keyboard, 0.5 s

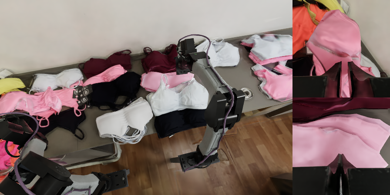R 195 672 484, -7 85 52, 99 0 12, 0. L -620 615 218, -78 10 61, 44 -62 65, 9. Camera 802, 0 90 43, 100 0 0

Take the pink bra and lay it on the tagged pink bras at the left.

L> a21 f36 s7 i3 l8 x9
